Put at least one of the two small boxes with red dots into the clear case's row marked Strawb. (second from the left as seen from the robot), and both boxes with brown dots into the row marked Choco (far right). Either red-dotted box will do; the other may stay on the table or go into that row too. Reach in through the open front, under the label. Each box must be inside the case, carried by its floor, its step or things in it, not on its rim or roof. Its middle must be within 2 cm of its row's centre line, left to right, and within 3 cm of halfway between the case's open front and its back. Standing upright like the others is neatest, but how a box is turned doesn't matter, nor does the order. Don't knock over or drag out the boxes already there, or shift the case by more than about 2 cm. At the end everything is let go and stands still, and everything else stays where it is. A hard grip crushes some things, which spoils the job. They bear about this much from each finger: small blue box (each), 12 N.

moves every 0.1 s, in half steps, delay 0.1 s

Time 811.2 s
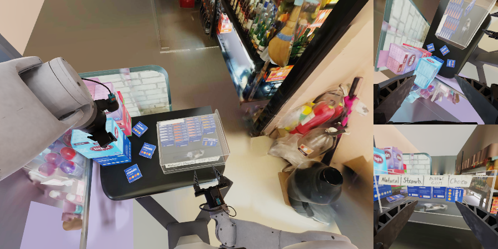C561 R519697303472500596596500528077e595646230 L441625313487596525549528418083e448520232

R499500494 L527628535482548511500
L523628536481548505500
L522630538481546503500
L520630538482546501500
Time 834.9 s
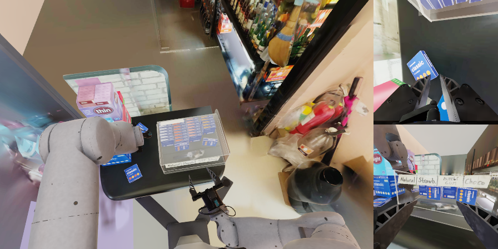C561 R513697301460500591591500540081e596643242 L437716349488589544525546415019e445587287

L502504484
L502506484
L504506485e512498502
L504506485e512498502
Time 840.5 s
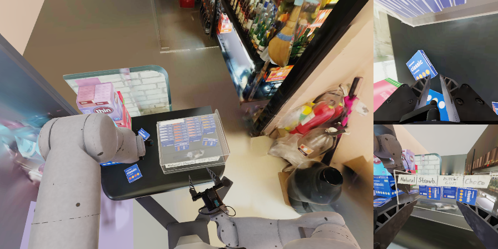C561 R513697301460500591591500540081e596643242 L440716339488589544520545413019e449583287

L509506479498502500500
L509506479
L510506477496502497500
L510506477
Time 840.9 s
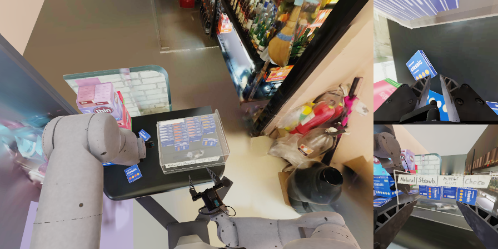C561 R513697301460500591591500540081e596643242 L441716337488589544519546413019e450582287

L508506477
L507506479
L509506479496502497500
L512506478
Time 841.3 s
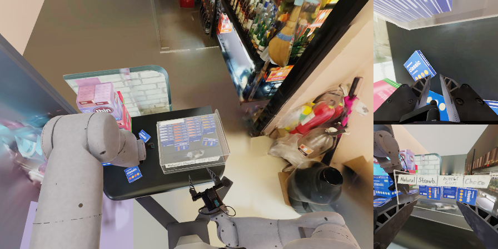C561 R513697301460500591591500540081e596643242 L442716336489589544518546413019e450582287

L512506478
L510506477
L511506480498502498500
L513506480
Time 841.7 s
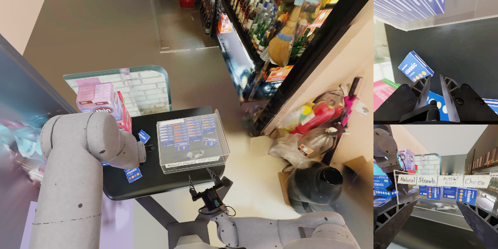C561 R513697301460500591591500540081e596643242 L443716333490589544518545412019e450581287

L510502485
L510502487
L510502485498502498500
L510502485
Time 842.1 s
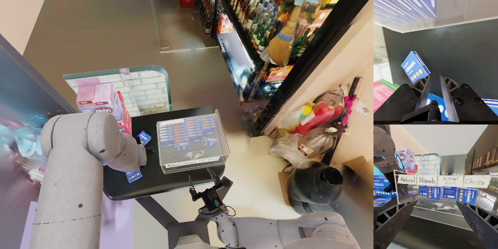C561 R513697301460500591591500540081e596643242 L444716331490589544517545412018e450581287

L510502485
L510502485
L510502485
L509502483498502498500
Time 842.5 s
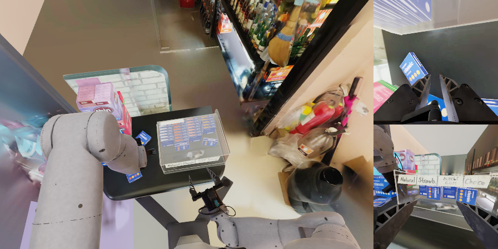C561 R513697301460500591591500540081e596643242 L444716329491589544517545412018e450581287

L509502483
L508502485
L506502485
L509502483
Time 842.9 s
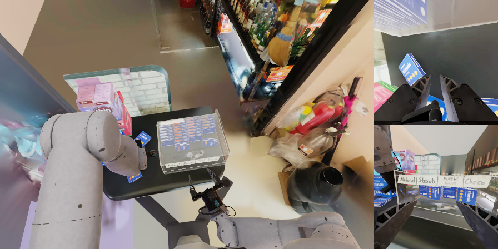C561 R513697301460500591591500540081e596643242 L445716328492589544516545412018e451581287

L509502483498502498500
L511502483
L509502483e510498500
L509502483
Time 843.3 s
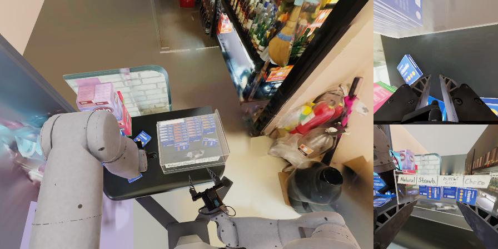C561 R513697301460500591591500540081e596643242 L446716326493589544516545412018e451580287

L506502485
L506502485498502498500
L507502483
L507502483
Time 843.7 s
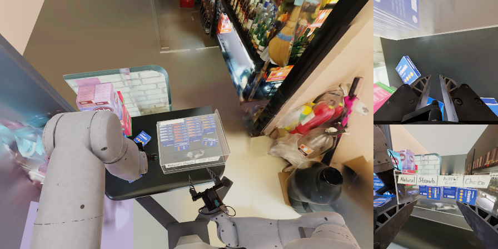C561 R513697301460500591591500540081e596643242 L447716324494589545515545412018e452580287

L507502483
L509502483
L508492487498502498500
L506484489
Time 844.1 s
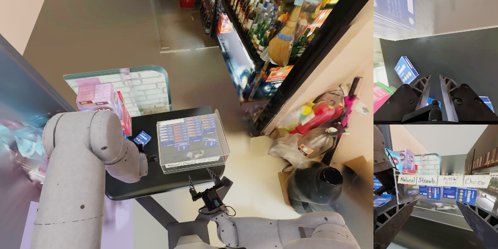C561 R513697301460500591591500540081e596643242 L448716321494590544515544412018e452579287

L503486496
L500494500
hold
hold
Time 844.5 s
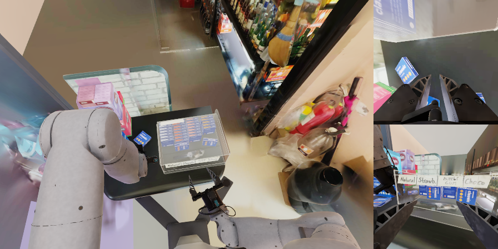C561 R513697301460500591591500540081e596643242 L449715321495590544515544411018e452578287

L492494511501502504500
L485488520501502506500
L469484546500506512500
L456482564501510518500
L452486575503510519500
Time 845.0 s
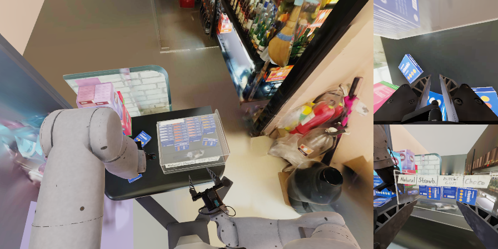C561 R513697301460500591591500540081e596643242 L443713328489589544507544411018e454578287

L456494572501510518500
L465502557501508516500
L475506545500506512500
L488514526499504506500
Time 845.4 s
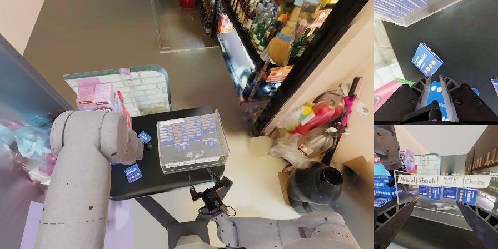C561 R513697301460500591591500540081e596643242 L436713340482588544497544410018e455581287

L495514519
L499514506
L498508502
L498506500
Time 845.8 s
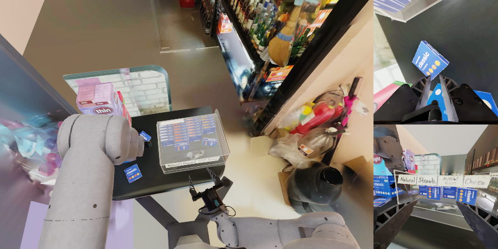C561 R513697301460500591591500540081e596643242 L435715342482588545496545411018e455584288

L498506500
Le488502500
Le488500500
hold
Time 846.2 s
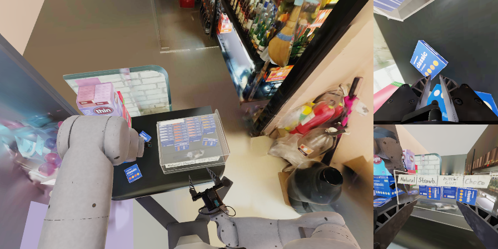C561 R513697301460500591591500540081e596643242 L435716342482588545496545411018e455585288

hold
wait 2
L502500498
L503502496500500498500
L505504495
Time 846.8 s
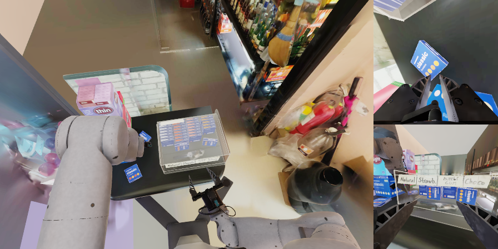C561 R513697301460500591591500540081e596643242 L435715342482587545496545411018e454585288

L505504493
L506504491500500498500
L506504489
L506504487499500496500
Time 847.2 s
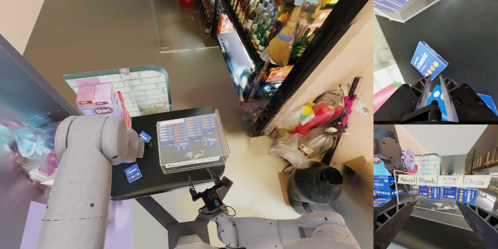C561 R513697301460500591591500540081e596643242 L435716342483587546496546411018e454585288

L508504487
L508504487
L508504485496502497500
L508504485e488496498
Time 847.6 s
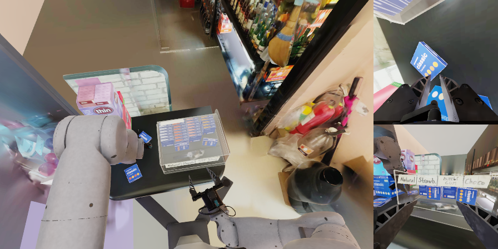C561 R513697301460500591591500540081e596643242 L436716340484587546497546411018e453584288

L508504485499502496500
L508504485
L508504485
L508504487496500497500
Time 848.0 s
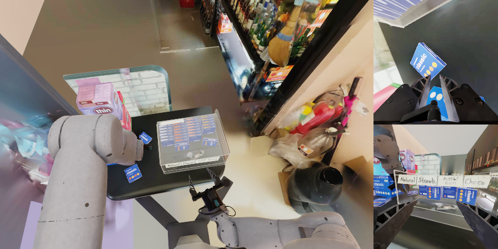C561 R513697301460500591591500540081e596643242 L437716339486587546497546411019e452584287

L508504485
L508504485499500496500
L510504485
L508504485
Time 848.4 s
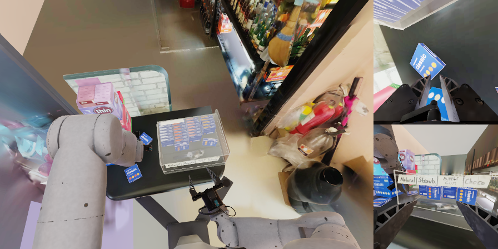C561 R513697301460500591591500540081e596643242 L438716338487588546498547412019e451583287

L508504485496502497500
L508504485
L508504485497500495500
L508504485
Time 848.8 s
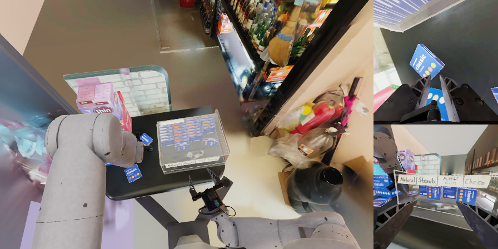C561 R513697301460500591591500540081e596643242 L439716337489588546498546411019e451583287

L508504485
L510504485498502498500
L510504485
L509504483499502496500
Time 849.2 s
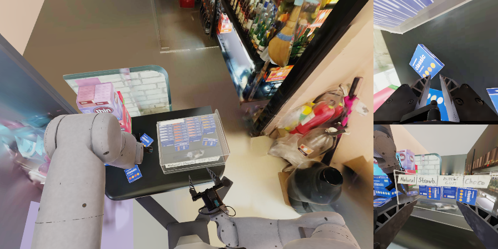C561 R513697301460500591591500540081e596643242 L440716336490588546498546411019e451582287

L511504483
L508504485
L508506485496500497500
L510506485
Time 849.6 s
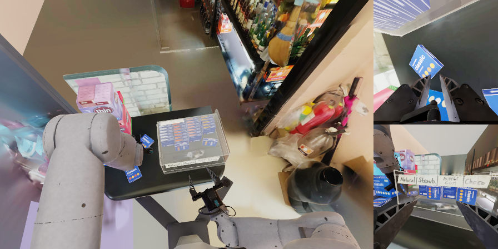C561 R513697301460500591591500540081e596643242 L441716335491588547498547412019e451582287

L511504483497500495500
L513504482
L511506483497502495500
L511506483
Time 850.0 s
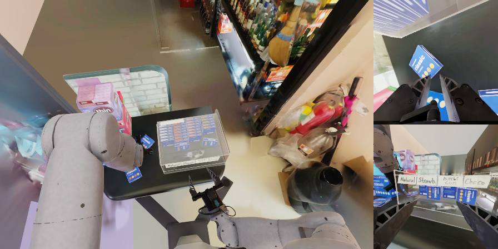C561 R513697301460500591591500540081e596643242 L442716334493588546499546411019e450581287

L511506481
L513506482496502497500
L513506482
L513506482497502495500
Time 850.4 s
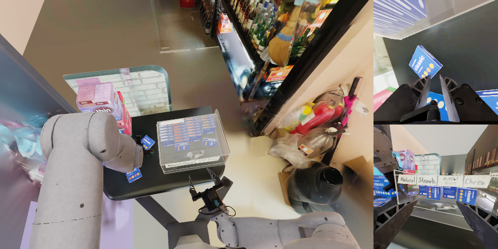C561 R513697301460500591591500540081e596643242 L443716332494588546499546411019e450581287

L515506482
L513506480
L513506480497500495500
L513506480
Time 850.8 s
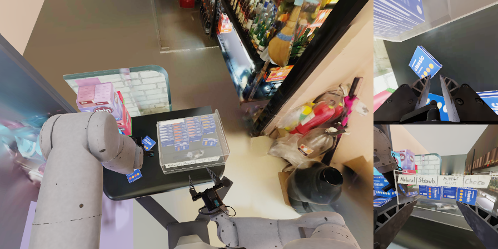C561 R513697301460500591591500540081e596643242 L444716331496588547500547412019e450581287

L513506482
L513506482497502495500
L513506482
L513506480
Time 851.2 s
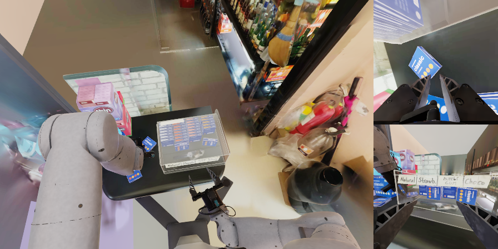C561 R513697301460500591591500540081e596643242 L445716330497588547500547412019e450581287

L511506480496502497500
L513506480
L513506480497502495500
L513506480497502495500
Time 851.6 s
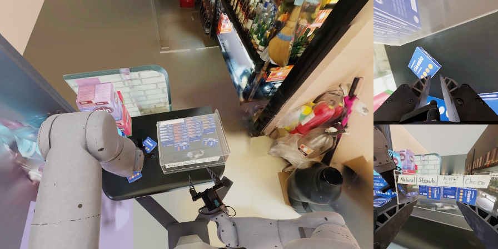C561 R513697301460500591591500540081e596643242 L446716329499588547500547412019e450581287

L513506480
L513506480
L513506480497500495500
L513506480497502495500
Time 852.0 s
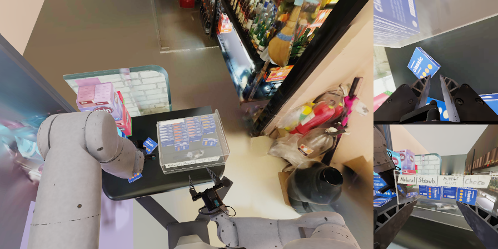C561 R513697301460500591591500540081e596643242 L448716328500588547501547412019e450580287

L511498481
L509488483
L505488493
L504494501
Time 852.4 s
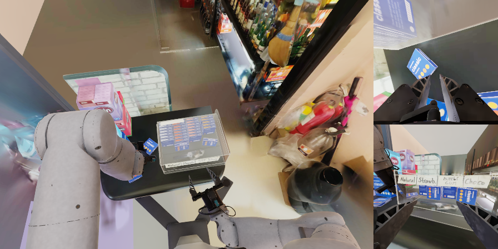C561 R513697301460500591591500540081e596643242 L448714326501589546501546411019e449579287

L505500497
L505500497
L505500497
L505500497
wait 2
